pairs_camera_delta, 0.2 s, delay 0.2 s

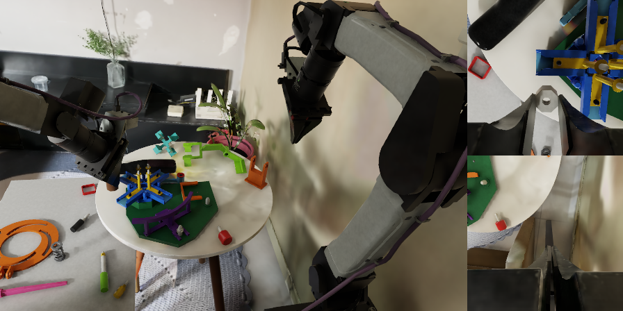R 125 -41 675, -19 52 83, 97 -4 24, 1. L -282 53 761, 24 36 90, 86 34 -37, 26. Camera 560, 11 -83 -55

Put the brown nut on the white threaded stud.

R: position x=+0 y=+0 z=+0 rotation rx=+0.0 ry=+0.0 rz=-0.1 grip=+1 | L: position x=+28 y=-24 z=-78 rotation rx=+2.5 ry=-15.8 rz=-10.2 grip=-26
